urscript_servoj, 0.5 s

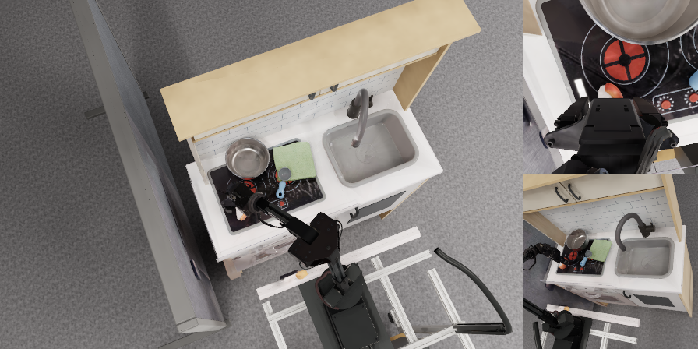R joints 29 17 21 1 49 42, 283 156 99, 2 0 -100, -24 -97 -1, 52. Camera -22 212 1341, 28 -11 -95, -35 -94 0
servoj([0.5091, 0.2919, 0.3707, 0.0119, 0.8529, 0.7410])
rq_move(0)

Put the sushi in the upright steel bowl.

servoj([0.5137, 0.3369, 0.3808, 0.0114, 0.8189, 0.7433])
